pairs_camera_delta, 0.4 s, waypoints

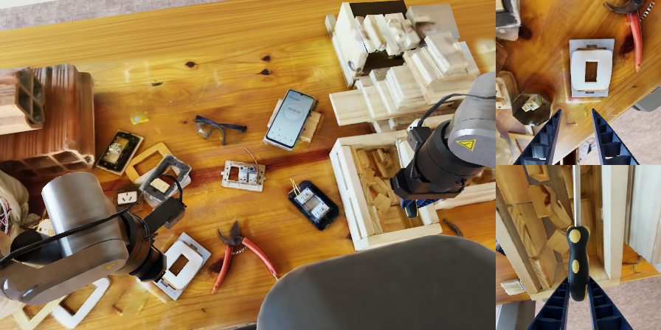R 335 84 673, 5 51 86, 100 -4 -3, 21. L -197 191 645, 0 38 92, 80 55 -23, 39. Camera 783, 0 -38 -92

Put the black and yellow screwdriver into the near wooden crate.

R: position x=+7 y=-1 z=+1 rotation rx=+0.1 ry=+1.0 rz=+2.2 grip=-21 | L: position x=+0 y=+0 z=+0 grip=+1
